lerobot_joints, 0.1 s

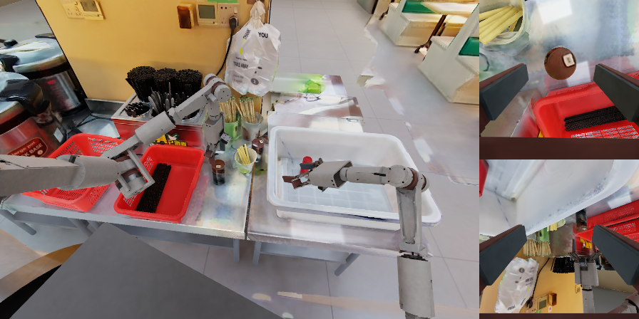R joints 134 -99 -104 -74 38 82 140, 621 78 232, 31 69 -65, -91 41 1, 77. L joints -128 -73 125 -87 -36 110 53, 637 375 155, -1 0 -100, -100 -5 1, 78. Torso joints 632. Base. Head 26 47. Camera 107 27 804, 62 30 -73, 44 -90 1
{"right_j1.pos": 133.7, "right_j2.pos": -99.4, "right_j3.pos": -104.2, "right_j4.pos": -74.5, "right_j5.pos": 38.1, "right_j6.pos": 82.2, "right_j7.pos": 139.7, "right_grip.pos": 98, "left_j1.pos": -128.2, "left_j2.pos": -72.6, "left_j3.pos": 124.7, "left_j4.pos": -87.3, "left_j5.pos": -35.6, "left_j6.pos": 110.2, "left_j7.pos": 52.9, "left_grip.pos": 99, "t1.pos": 631.6, "forward.pos": 0.0, "left.pos": 0.0, "turn_left.pos": 0.0, "pan.pos": 25.7, "tilt.pos": 47.0}

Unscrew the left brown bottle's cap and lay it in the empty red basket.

{"right_j1.pos": 133.7, "right_j2.pos": -99.4, "right_j3.pos": -104.2, "right_j4.pos": -74.5, "right_j5.pos": 38.1, "right_j6.pos": 82.2, "right_j7.pos": 139.7, "right_grip.pos": 100, "left_j1.pos": -127.9, "left_j2.pos": -72.6, "left_j3.pos": 124.7, "left_j4.pos": -87.2, "left_j5.pos": -35.1, "left_j6.pos": 109.3, "left_j7.pos": 53.0, "left_grip.pos": 100, "t1.pos": 631.6, "forward.pos": 0.0, "left.pos": 0.0, "turn_left.pos": 0.0, "pan.pos": 25.7, "tilt.pos": 46.9}
